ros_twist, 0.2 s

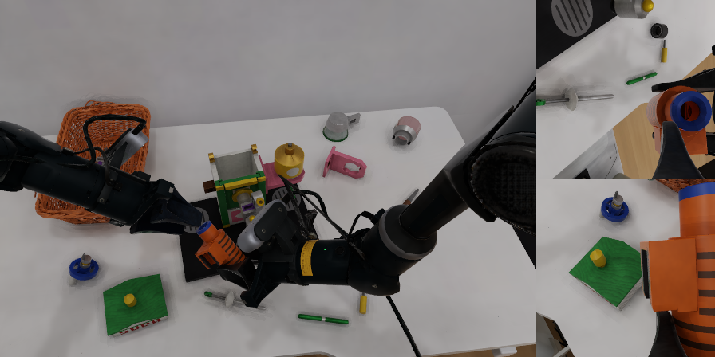R 263 19 154, 33 77 -54, 82 -52 -24, 38. L 302 83 220, -6 -73 -68, -21 -65 73, 37. Camera 8 -5 695, 60 -7 -80, -11 -99 0

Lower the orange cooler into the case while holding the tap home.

right_twist: {linear: {x: 0.000, y: 0.000, z: 0.000}, angular: {x: 0.00, y: 0.00, z: 0.00}}
right_gripper: {position: 0.000}
left_twist: {linear: {x: 0.001, y: -0.034, z: -0.028}, angular: {x: 0.04, y: 0.03, z: 0.03}}
left_gripper: {position: 0.038}
